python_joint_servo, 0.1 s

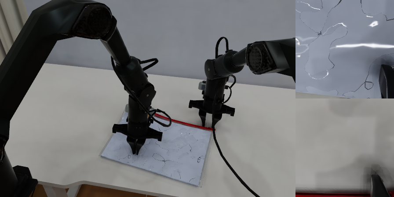R joints 24 155 -110 -2 48 32, 444 -112 15, 4 -1 -100, -9 -100 0, 22. L joints -36 137 -68 7 29 -43, 276 102 21, -8 6 -99, 0 -100 -6, 0. Camera -227 -35 635, 77 15 -62, 20 -98 0
right.servo_j([0.422, 2.699, -1.927, -0.038, 0.832, 0.562])
right.gripper.move(0.022)
left.servo_j([-0.633, 2.392, -1.195, 0.115, 0.507, -0.750])
left.gripper.move(0.000)

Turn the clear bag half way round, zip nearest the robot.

right.servo_j([0.423, 2.710, -1.884, -0.036, 0.795, 0.565])
right.gripper.move(0.023)
left.servo_j([-0.623, 2.406, -1.193, 0.132, 0.471, -0.746])
